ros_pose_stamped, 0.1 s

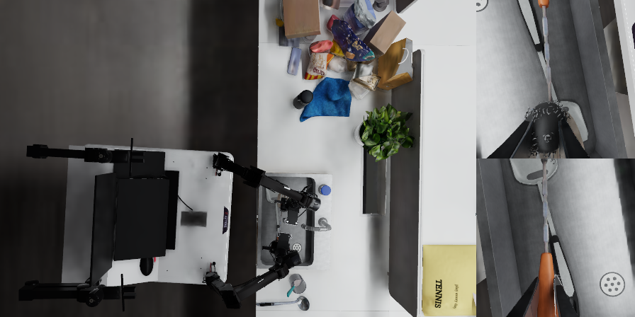R 319 -66 120, -2 42 -91, 99 -10 -7, 17. L 341 92 120, -26 -42 -87, -96 16 21, 26. Camera 67 349 2000, 2 -1 -100, 100 6 1
right_pose: {position: {x: 0.3189, y: -0.0658, z: 0.1200}, orientation: {x: -0.729, y: -0.650, z: -0.135, w: 0.166}}
right_gripper: {position: 0.0171}
left_pose: {position: {x: 0.3411, y: 0.0915, z: 0.1202}, orientation: {x: 0.645, y: -0.720, z: 0.071, w: 0.246}}
left_gripper: {position: 0.0259}

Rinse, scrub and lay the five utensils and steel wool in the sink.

right_pose: {position: {x: 0.3188, y: -0.0657, z: 0.1200}, orientation: {x: -0.729, y: -0.650, z: -0.135, w: 0.166}}
right_gripper: {position: 0.0000}
left_pose: {position: {x: 0.3410, y: 0.0916, z: 0.1199}, orientation: {x: 0.645, y: -0.721, z: 0.070, w: 0.245}}
left_gripper: {position: 0.0000}
